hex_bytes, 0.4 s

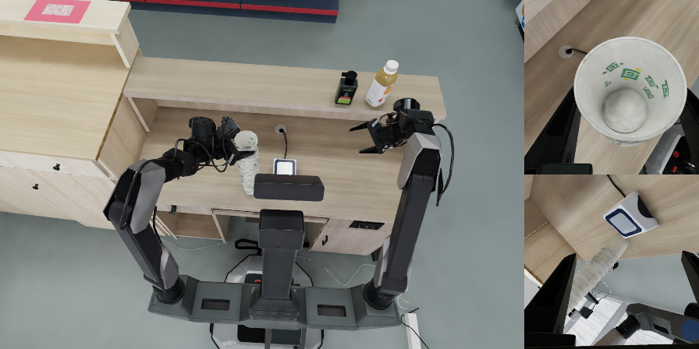R 348 894 597, -59 75 30, 48 63 -61, 82. L -47 809 526, 74 47 47, 53 1 -85, 66. Camera 1158, 1 89 46, 100 -1 0

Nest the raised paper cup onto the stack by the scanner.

8008008008008008003AC76F80185D82A80A7EE278
